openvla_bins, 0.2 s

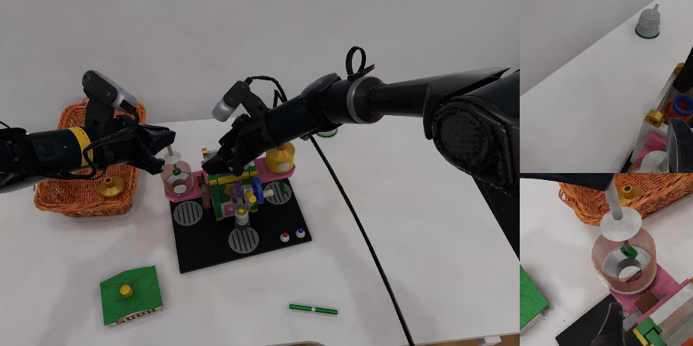R -72 -33 654, -76 31 57, 29 -63 72, 67. L -155 -62 605, 58 -23 78, 75 53 -40, 6. Camera 695, 0 -60 -80

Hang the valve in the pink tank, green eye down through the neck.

128 128 128 128 128 128 170 128 131 131 127 129 128 0
